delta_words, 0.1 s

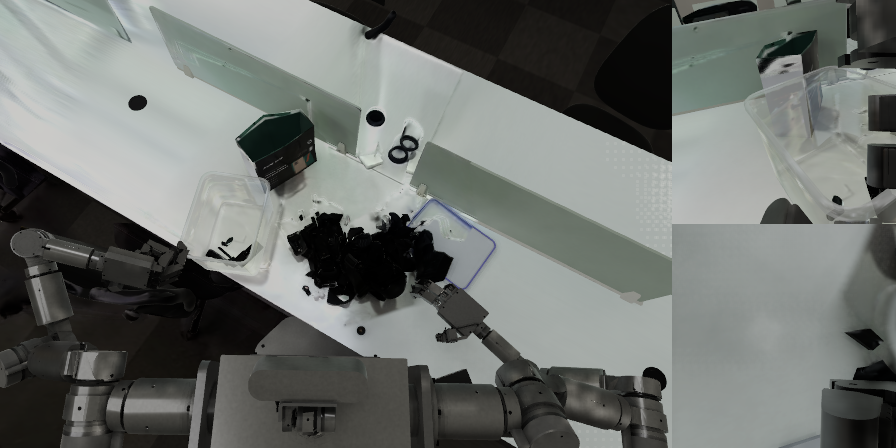R 317 1270 189, -23 97 -5, 23 1 -97, 119, tips -60 -31 151, -98 -163 147, -78 -189 142, -6 -90 63. L -454 1073 328, 0 62 78, 100 -1 1, 44, tips -58 83 128, -64 133 124, -41 159 128, -11 105 32. Camera 1348, 1 94 35, 100 -1 0

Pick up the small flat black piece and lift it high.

R down 5 away 2 tipnear 1 tipright 1 open 2t500500500i500501500m500499500 L right 0 tipaway 0 open 1t500501499m500500500r500500500
